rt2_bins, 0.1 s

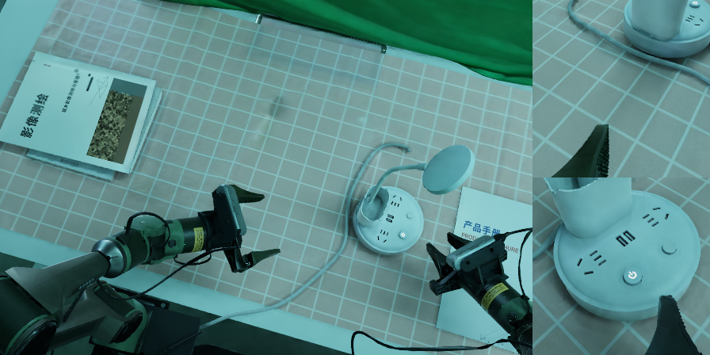R 287 -224 84, 57 56 -60, 68 -73 -3, 38. L 221 98 115, 47 -73 -50, -84 -54 0, 95. Camera 23 31 1032, 29 9 -95, 30 -96 0

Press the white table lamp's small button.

0 128 128 128 128 128 128 152 128 128 128 128 128 128 11
